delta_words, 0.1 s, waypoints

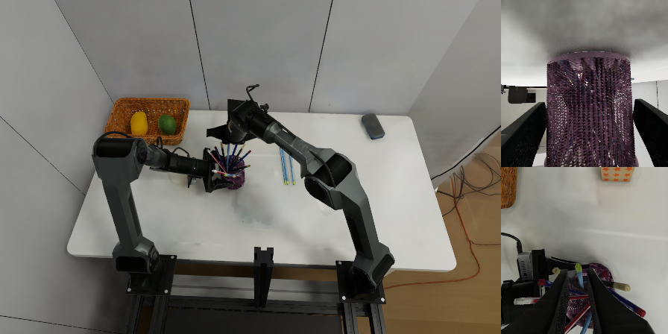R -76 755 577, -25 90 34, 97 23 12, 18. L -91 863 520, 86 49 11, -13 2 99, 84. Camera 916, -1 85 53, 100 1 0

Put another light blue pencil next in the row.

R left 3 down 11 away 5 tipaway 0 open 1 L away 1 tipaway 0 close 6
